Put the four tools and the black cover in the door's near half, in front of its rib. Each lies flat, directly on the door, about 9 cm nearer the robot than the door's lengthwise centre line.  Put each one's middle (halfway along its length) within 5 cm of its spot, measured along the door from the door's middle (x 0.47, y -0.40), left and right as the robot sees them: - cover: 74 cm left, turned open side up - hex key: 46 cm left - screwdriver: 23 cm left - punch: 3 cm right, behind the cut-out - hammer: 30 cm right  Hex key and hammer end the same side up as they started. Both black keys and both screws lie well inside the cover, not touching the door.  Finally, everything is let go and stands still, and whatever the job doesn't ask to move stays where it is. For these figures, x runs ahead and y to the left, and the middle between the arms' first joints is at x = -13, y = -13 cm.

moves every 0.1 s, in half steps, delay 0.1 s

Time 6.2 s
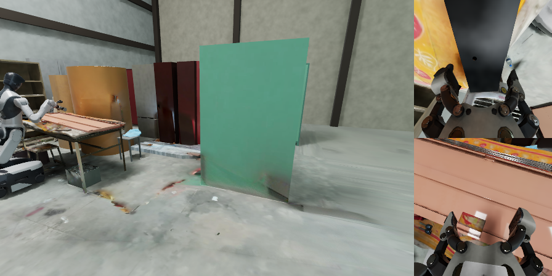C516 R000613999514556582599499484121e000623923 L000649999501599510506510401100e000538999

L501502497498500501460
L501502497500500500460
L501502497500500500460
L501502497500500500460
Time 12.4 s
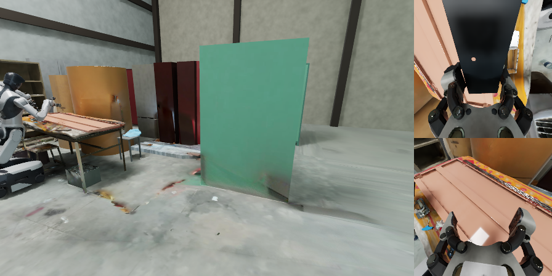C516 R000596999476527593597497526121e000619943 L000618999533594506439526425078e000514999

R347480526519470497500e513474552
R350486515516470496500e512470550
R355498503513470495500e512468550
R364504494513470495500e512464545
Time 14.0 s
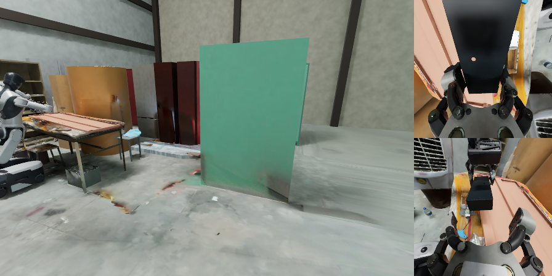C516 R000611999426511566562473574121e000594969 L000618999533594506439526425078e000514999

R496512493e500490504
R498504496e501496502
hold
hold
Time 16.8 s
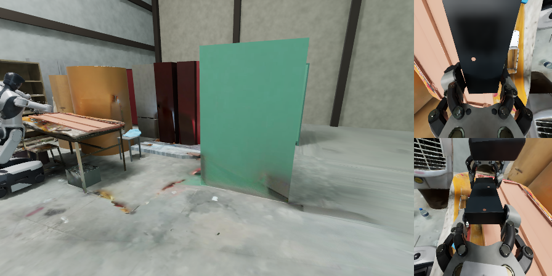C516 R000615999425510565561471574077e000596980 L000618999533594506439525425078e000514999

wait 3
L500500500500500500540
L500500500500500500540
L499500498500500500538
L499500498500500500517
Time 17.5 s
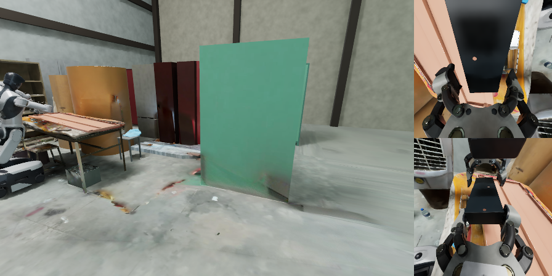C516 R000616999425510565561472574077e000596980 L000618999533594506439526425110e000514999

hold
hold
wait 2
L495488498
L490474498
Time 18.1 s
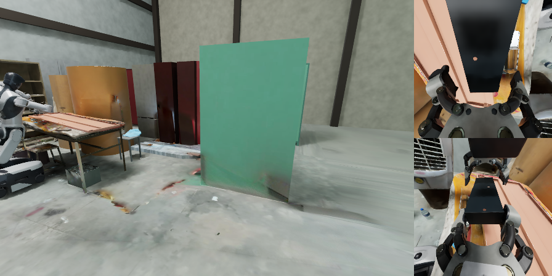C516 R000616999425510565561472574077e000596980 L000618999533594506439526425120e000514999

L493478499
R500500500534494471490 L499490498498500496500e511488494
R500500500569488442490 L502498495495502494500e512492501
R498500501577486431490 L501498497493502495500
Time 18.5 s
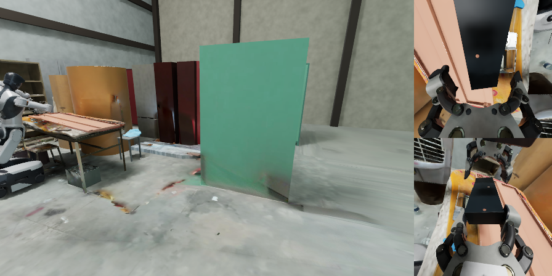C516 R000616999424510565553451569077e000593981 L000614999535593504440526425120e000512999

R498500501578486430490 L501498497495502494500
R500498500579486432490 L503498496495502494500
R500500500578488433490 L504498495494504492500
R500500500578488433490 L503498496494504492500e510498506
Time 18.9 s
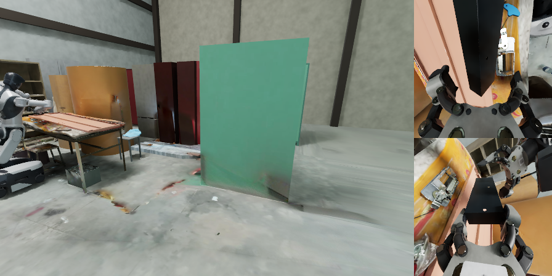C516 R000616999423511563509404527077e000579987 L000613999540592499440526425120e000513999

R497498499579486432490 L503498496494502492500e513496504
R497500499578486430490 L501498497493502495500
R498500501577486431490 L501498497495502494500
R498498501578486433490 L503498496494502492500
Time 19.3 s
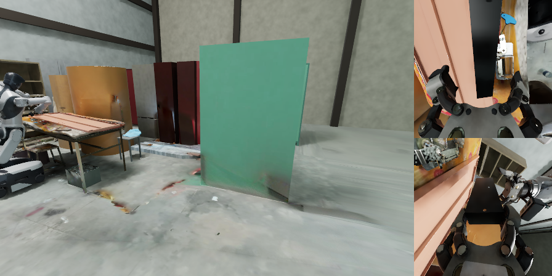C516 R000615999423513563460414469077e000566992 L000613999546589494439526425120e000513999

R501498502579486432490 L504498495494504492500
R501498502579486432490 L503498496495504494500e508502507
R499496503580486433490 L504498495494502492500e511498508
R498498501580486433490 L501498497493502495500
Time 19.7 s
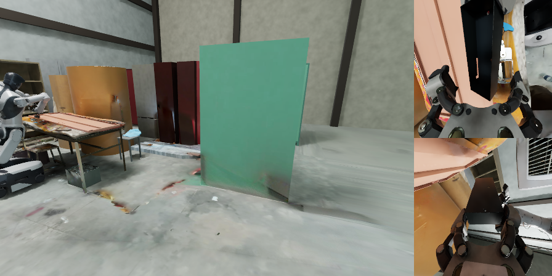C516 R000614999424515563435473429077e000554996 L000611999551585489439527425120e000515999

R497498499579486432490 L501500497493502495500
R497498499545492461490e439450509
R496498497512496489490e468474503
hold
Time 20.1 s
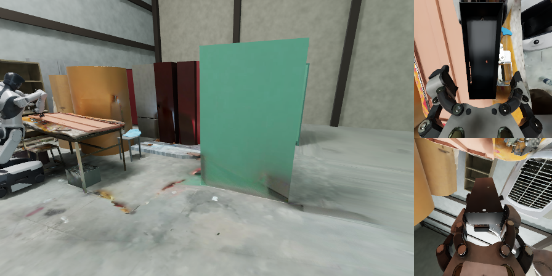C516 R000614999425515564441528424077e000544998 L000611999554583485439526425120e000515999

hold
hold
hold
L504506498500500500486
L507510496501500502486
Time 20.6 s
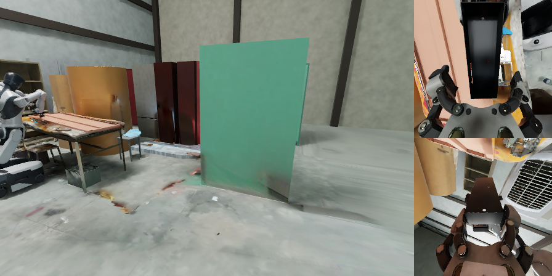C516 R000614999425516564441528424077e000543998 L000611999554583485439526425117e000515999

L509510495501500502491
L508510494
L508510494501498502500
L508510494
